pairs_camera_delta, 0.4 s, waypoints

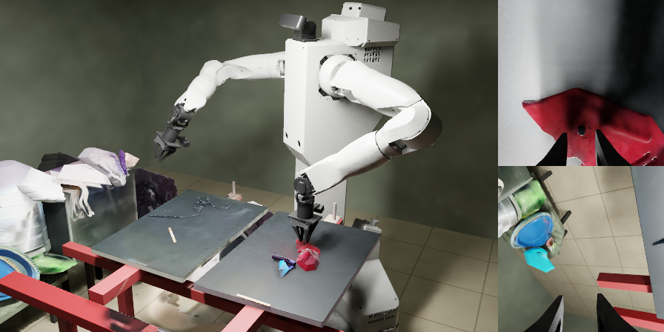R -366 -35 2044, -48 81 33, 59 58 -56, 25. L 194 257 1772, 1 94 34, 82 19 -55, 21. Camera 875, 0 -94 -34

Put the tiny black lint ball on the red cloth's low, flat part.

R: position x=+0 y=+0 z=+0 grip=+1 | L: position x=-1 y=-42 z=-14 rotation rx=+0.1 ry=+0.1 rz=+0.5 grip=+11
